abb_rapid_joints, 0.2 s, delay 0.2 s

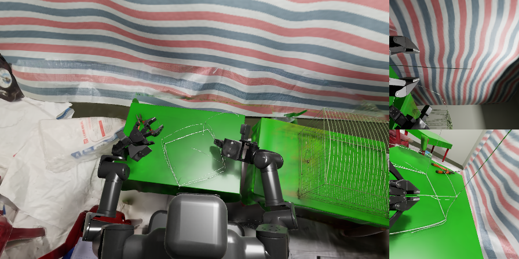R joints -17 -22 10 -83 -61 59 13, 529 -110 104, 47 74 -48, 28 -64 -71, 3. L joints -5 28 -6 -92 34 -3 -45, 542 181 282, 63 -76 17, -77 -64 -2, 44. Camera 15 4 1340, 43 0 -90, 2 -100 1
T_ROB_R: MoveAbsJ [-16.6,-21.6,10.3,-82.7,-60.8,59.2,12.9], vmax, fine, tool0;
T_ROB_R: g_MoveTo 3.3;
T_ROB_L: MoveAbsJ [-4.5,28.4,-6.0,-91.7,34.4,-2.9,-44.7], vmax, fine, tool0;
T_ROB_L: g_MoveTo 44.3;

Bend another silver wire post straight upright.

T_ROB_R: g_MoveTo 0.4;
T_ROB_L: MoveAbsJ [-0.4,30.5,-3.2,-93.3,36.2,-4.2,-46.4], vmax, fine, tool0;
T_ROB_L: g_MoveTo 44.4;
